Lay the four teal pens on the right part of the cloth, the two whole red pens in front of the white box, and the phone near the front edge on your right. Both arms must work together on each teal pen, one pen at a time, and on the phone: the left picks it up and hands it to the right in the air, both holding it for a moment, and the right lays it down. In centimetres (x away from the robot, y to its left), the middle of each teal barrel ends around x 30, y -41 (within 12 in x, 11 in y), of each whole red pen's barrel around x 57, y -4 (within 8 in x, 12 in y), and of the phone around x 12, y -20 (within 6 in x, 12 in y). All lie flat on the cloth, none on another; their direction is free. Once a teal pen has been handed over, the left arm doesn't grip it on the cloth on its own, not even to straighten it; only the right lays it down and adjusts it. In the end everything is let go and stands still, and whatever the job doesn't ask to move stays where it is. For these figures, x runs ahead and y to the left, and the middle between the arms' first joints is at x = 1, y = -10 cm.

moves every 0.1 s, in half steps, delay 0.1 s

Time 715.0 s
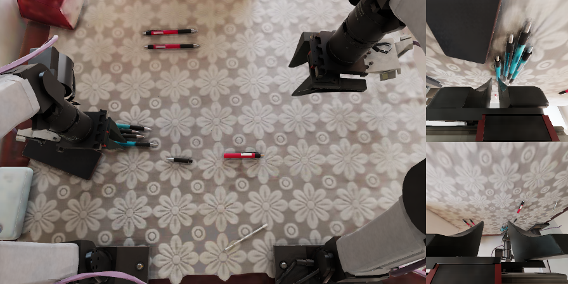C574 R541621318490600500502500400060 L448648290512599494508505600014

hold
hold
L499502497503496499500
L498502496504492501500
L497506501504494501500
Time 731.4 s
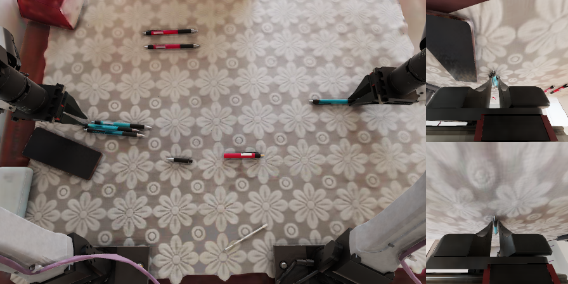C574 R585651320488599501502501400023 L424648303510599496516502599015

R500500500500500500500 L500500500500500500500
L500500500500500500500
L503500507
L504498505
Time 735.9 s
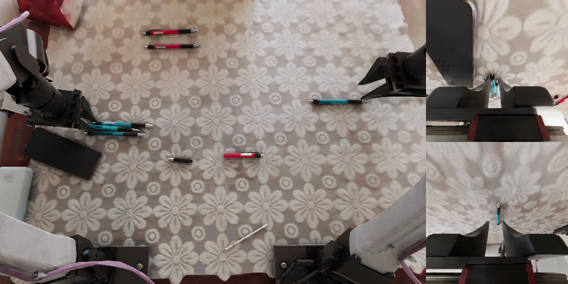C574 R587641323489599501502502400033 L427651303494600499511502599020

L506498494
L505498496
L503498495
hold
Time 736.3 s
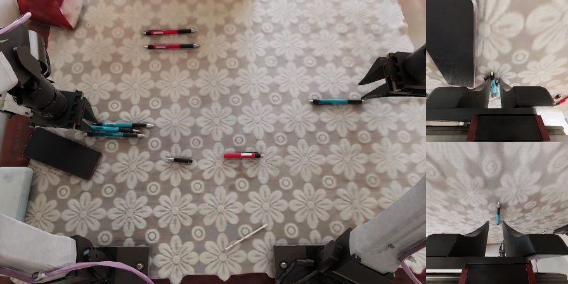C574 R587641323489599501502502400033 L428651303494600499511502599020

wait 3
L494498501
L487498501
L484498499
L483498496
L485498497
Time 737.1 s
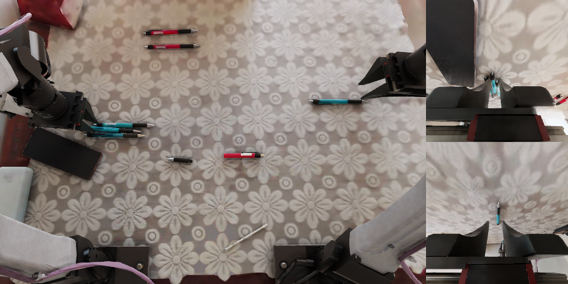C574 R587641323489599501502502400033 L428651302494600499512502599020

L485498497
L485498497
L485498497
L485498497
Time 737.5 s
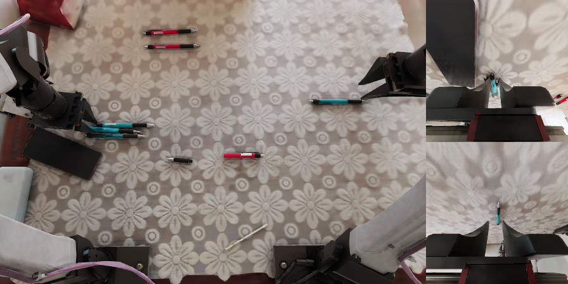C574 R587641323489599501502502400033 L428651302495600499512502599021

L487498498
L490498501
L492498502
L493498503
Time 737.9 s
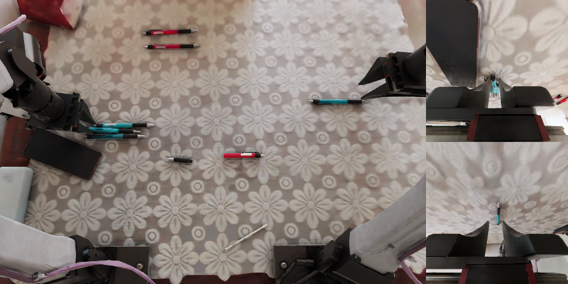C574 R587641323489599501502502400033 L427651301495600499512502599021

L496498502
L496498502
L498498503
hold
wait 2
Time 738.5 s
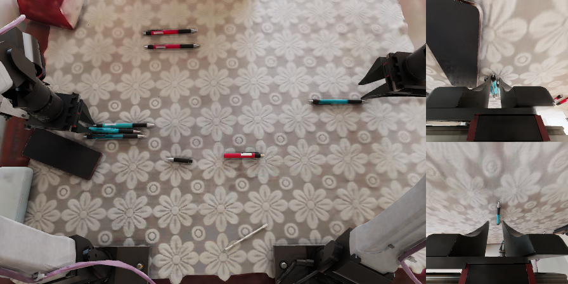C574 R587641323489599501502502400033 L426651301494600499512502599021

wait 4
L496498502
L494500501
L494500501502500501479
L494498501502500501479
L497500501500500500491
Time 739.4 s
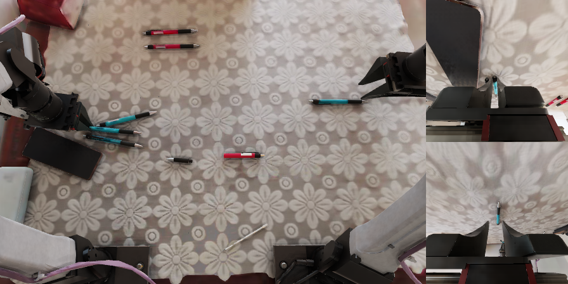C574 R587641323489599501502502400033 L426651301493600498512502599009

L499500502500500500492
L499498502500500500492
hold
hold
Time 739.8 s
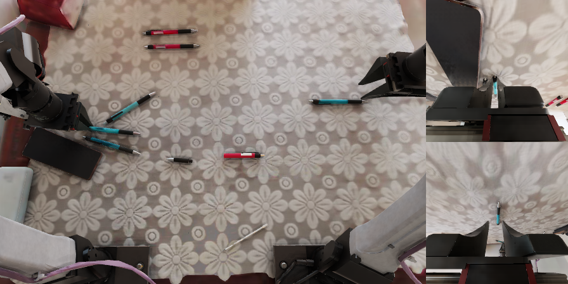C574 R587641323489599501502502400033 L426651301493600498512502599009

R479496498
R458490498
R431482495497500501506 L497486512
R413472493500502500506 L493476522
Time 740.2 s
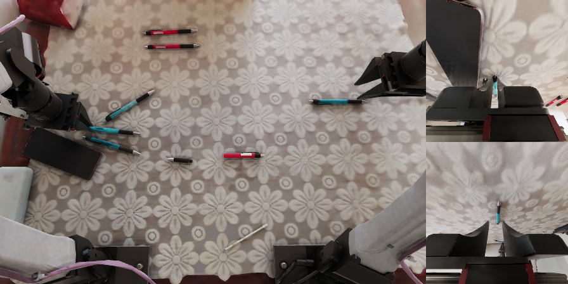C574 R583642323489599500503500400034 L426651301493600498512503599009

R410466495501504498507 L494462527
R408464494501508498505 L499458526
R408470494500508500506 L519452518
R409472492500510500500 L534446518
